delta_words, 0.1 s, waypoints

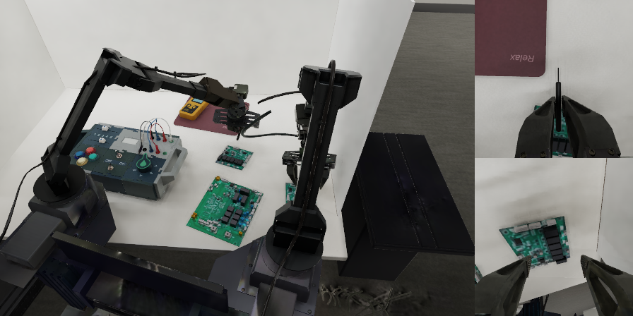R 214 765 624, 11 95 -29, 93 -21 -31, 65. L 7 751 852, 13 91 40, 97 -3 -24, 7. Camera 819, 0 72 69, 100 0 0

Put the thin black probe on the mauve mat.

R left 4 down 1 near 11 tipaway 4 ccw 3 tipleft 2 open 1 L left 8 down 2 away 32 ccw 2 tipright 2 close 7
